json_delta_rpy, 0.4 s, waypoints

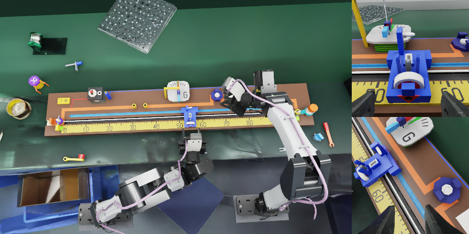R 395 -179 162, 27 62 -74, 83 -53 -14, 27. L 300 -47 73, 98 -2 -19, -3 -100 -2, 58. Camera 81 24 1084, 27 -1 -96, -5 -100 0

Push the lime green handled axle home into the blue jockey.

{"right": {"position": {"x": -0.1, "y": 0.0, "z": 0.0}, "rotation": {"roll": -0.1, "pitch": 0.0, "yaw": 0.0}}, "left": {"position": {"x": -2.9, "y": 1.7, "z": 3.6}, "rotation": {"roll": -0.1, "pitch": -1.1, "yaw": 1.3}}}
